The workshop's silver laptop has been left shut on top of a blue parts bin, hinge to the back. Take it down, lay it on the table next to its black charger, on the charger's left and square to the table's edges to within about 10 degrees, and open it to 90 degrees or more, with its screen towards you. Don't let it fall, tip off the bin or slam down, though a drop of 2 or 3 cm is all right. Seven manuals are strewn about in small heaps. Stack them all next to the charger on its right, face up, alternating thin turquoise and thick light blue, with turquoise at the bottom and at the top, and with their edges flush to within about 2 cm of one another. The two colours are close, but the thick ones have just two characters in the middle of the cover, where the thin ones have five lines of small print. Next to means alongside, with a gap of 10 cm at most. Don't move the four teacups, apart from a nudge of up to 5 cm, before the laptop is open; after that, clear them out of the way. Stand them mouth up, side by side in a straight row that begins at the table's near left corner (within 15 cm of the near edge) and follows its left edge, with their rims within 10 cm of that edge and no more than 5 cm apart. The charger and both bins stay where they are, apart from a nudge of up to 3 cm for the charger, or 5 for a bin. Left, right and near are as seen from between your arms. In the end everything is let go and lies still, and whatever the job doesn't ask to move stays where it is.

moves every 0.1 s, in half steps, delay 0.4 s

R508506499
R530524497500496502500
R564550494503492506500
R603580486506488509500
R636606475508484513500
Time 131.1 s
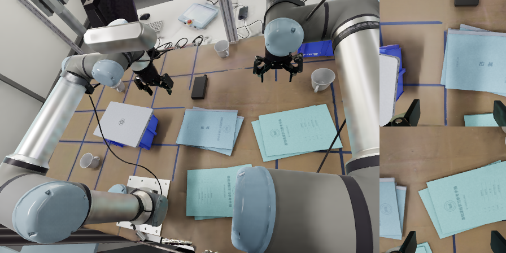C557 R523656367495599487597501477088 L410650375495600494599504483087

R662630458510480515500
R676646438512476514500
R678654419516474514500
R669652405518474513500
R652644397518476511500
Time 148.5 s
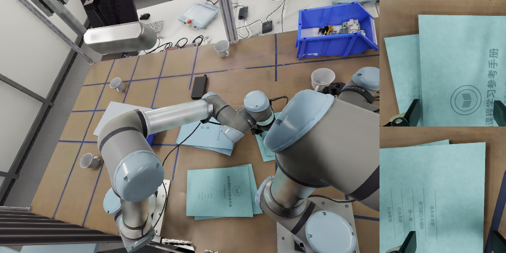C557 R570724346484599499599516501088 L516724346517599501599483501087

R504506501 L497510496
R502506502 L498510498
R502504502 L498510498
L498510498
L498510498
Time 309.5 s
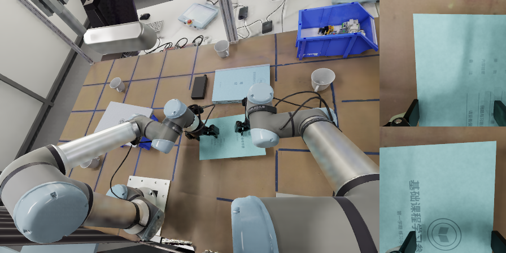C557 R495710343485599500599515497088 L444711345514599500599486497088

R507500541 L517496546500502498500
R507500543 L518496548
R507500543500502502500 L518496548500504498500
R507500545 L520496550
R509498545 L520496550
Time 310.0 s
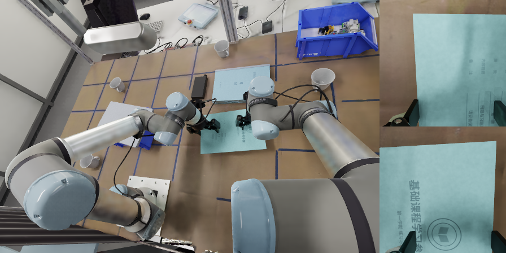C557 R497710350485599500599515496088 L446711352514599499599486496088

R507498541 L519496546
R507498541500502502500 L517496546
R507500541 L517496546499502496500
R507500541 L517496546
R507500543500502502500 L520496548499504496500
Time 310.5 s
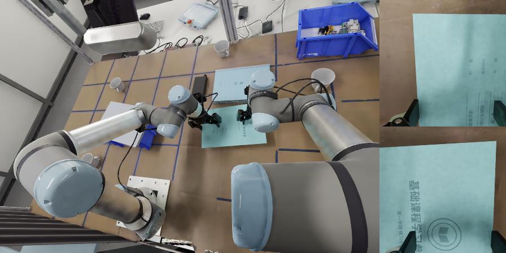C557 R499710356485599500599515495088 L448711359514599499599486495088

R507500543 L520496548
R507500543500504502500 L520496550
R507500543 L520496550
R506500540 L517496544
R506498540 L519496544500502498500
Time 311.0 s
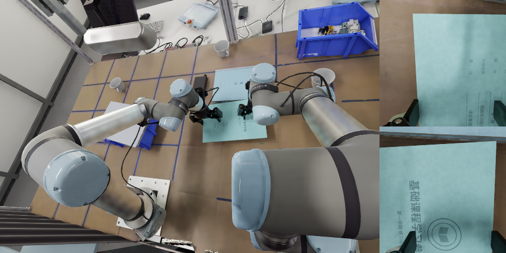C557 R500710362485599500599515494088 L450711366515599499599485494088

R507498541 L519496544
R507498543 L519496546500504498500
R507500543500502502500 L520496548
R507500543 L520496548
R507500543 L520496550
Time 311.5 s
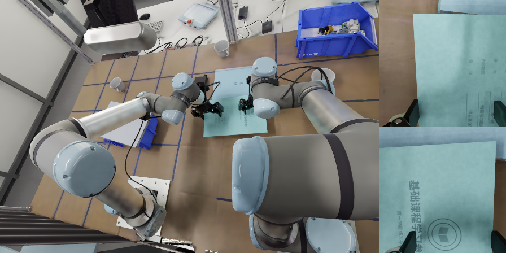C557 R502710369485599501599515492088 L451711373515599498599485493088

R507500543 L520496550502504498500
R506500540 L517496544
R507500541500502502500 L517496544
R507500541 L517496544
R507500543 L517496546
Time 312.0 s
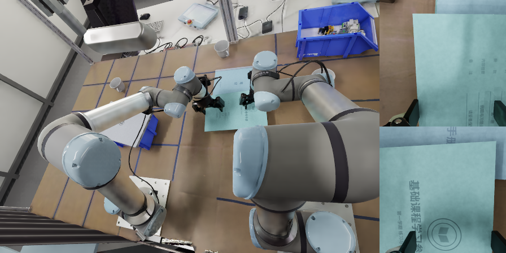C557 R504710375485599501599515491088 L453711380514599498599485492088

R507498543 L520496548
R507498543500502502500 L520496548500502498500
R507498543 L520496550
R507500543 L520496550
R504500540500502502500 L517496544500504498500
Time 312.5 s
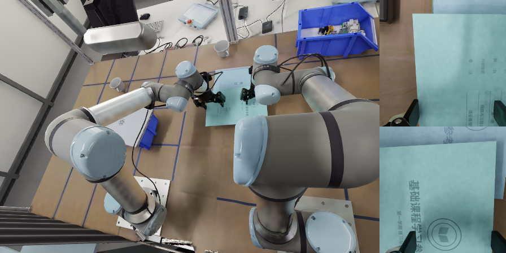C557 R505710381485599501598515490088 L455711386515599499598485490088

R504500540 L517496544
R505500542 L517496544
R507500543500502502500 L519496546
R507500543 L520498548
R507500543500504502500 L520498548500504498500
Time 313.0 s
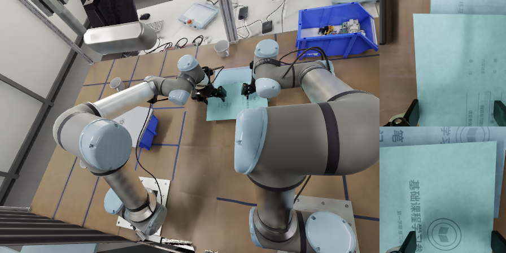C557 R507710388485599501598515489088 L457711394515599499598485489088

R507500543 L520498548
R507500545 L520496548
R507500541 L519496542
R505498542 L519496542
R505498542 L519496544
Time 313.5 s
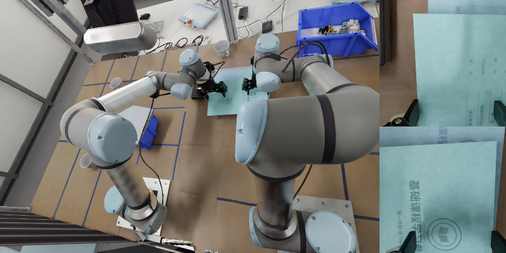C557 R509710394485599502598515488088 L458711401514599498598485488088

R505500542500502502500 L519498546500502498500
R507500543 L519498546
R507500543 L520498548500504498500
R507500543 L520498548
R507500543500502502500 L520496548
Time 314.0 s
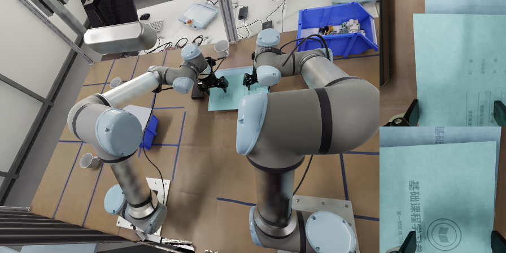C557 R510710400485599502598515487088 L460711407514599498598486487088

R504500540 L519496542
R504500538 L518498540
R504502536 L518500536500502498500
R503502534500502502500 L517500534
R503502530 L517500532
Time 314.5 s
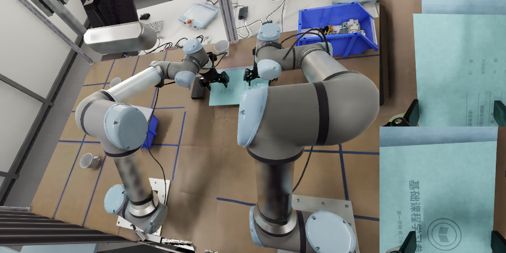C557 R512710407485599502598515486088 L462711415514599498598486486088

R502502528 L517500528500504498500
R502502526 L516500526
R500502524 L514500522
R499504522 L513500520
R499502516 L513500516
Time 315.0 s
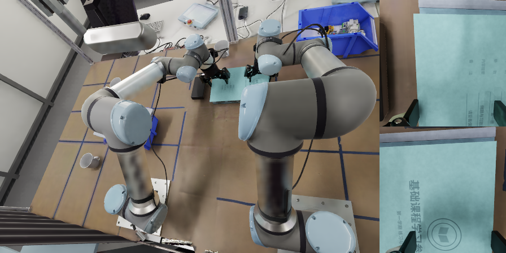C557 R513710412485599502598515484088 L463711420514599498598486485088

R498506512 L512502512
R498508510 L511506508
R497510509 L511508506
R495510507 L511508504
R495510507 L511508504
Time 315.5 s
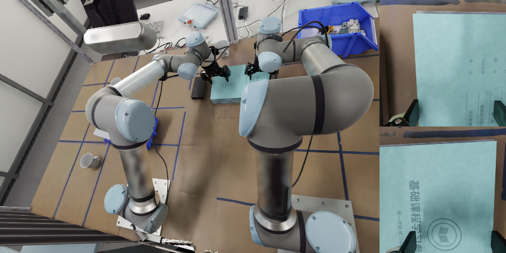C557 R514711415485599502598515484088 L464712424514599498598486484088

R495508507 L511506504
R495508505 L509506503
R494508503 L509504503
R494508503 L508504501
R494508501 L508504501
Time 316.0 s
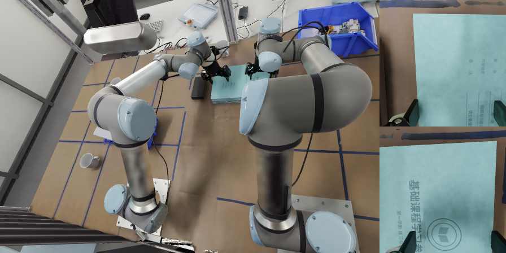C557 R514712416485599502598515484088 L464713425514599498598486484088

R494508501 L508506501
R494508501 L510506498
R494510499 L510508498
R494510499 L510506498
R494510499 L508506497
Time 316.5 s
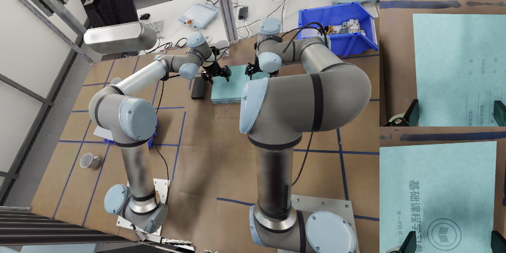C557 R514713417485599502598515484088 L464714425514599498598486484088

R494510499 L508506497
R494510499 L508506497
R494508499 L508506497
R494506499 L508504497
R494504499 L508502497
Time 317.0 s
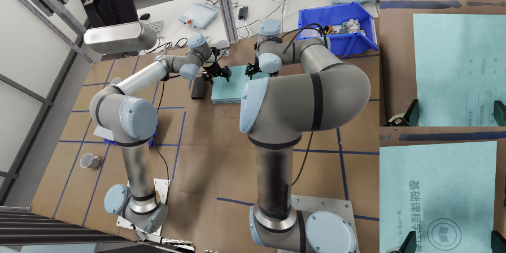C557 R515715417485599502598515484088 L464715426514599498598486484088

R494502499 L508500497
R494502499 L508500497
R494502499 L508500497
R494502499 L508500497
R494502499 L508500497
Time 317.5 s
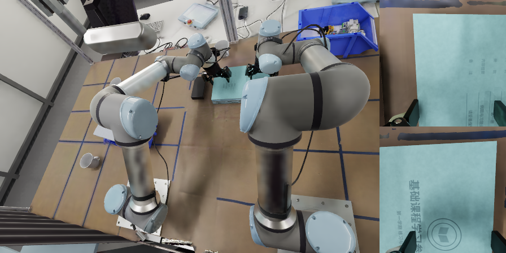C557 R515715417485599502598515484088 L464716426514599498598486484088

R498502498 L506500497
R500502498 L504500497
R506502497 L498498500
R510500496 L492498501
R515500496 L486496502
R519498495 L482494503
R520474497 L483472505
R516452498 L486450504
R512432496 L490430504
R508418499 L494416503
R504432501 L496430503
R504452501 L498450502
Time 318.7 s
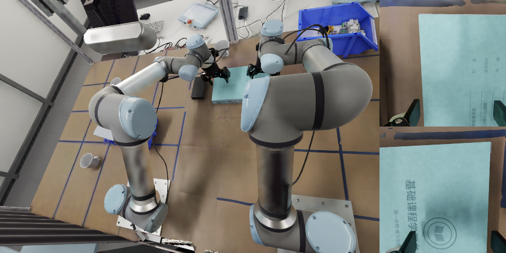C557 R516715417485599502598515484088 L463716425515599497597485484087

R502470502 L500468502
R502482500 L500482502
R502490500 L500488502
R502492500 L500490502
R502496502 L500492502
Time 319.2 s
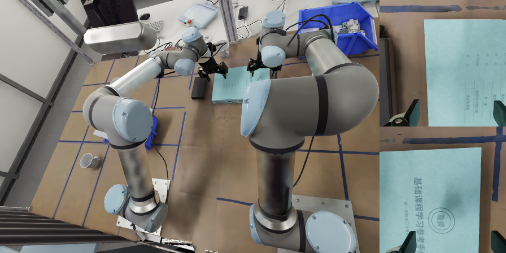C557 R517706416485599502598515484088 L462707425515599497597485484087

L500494502
hold
hold
hold
L490500504
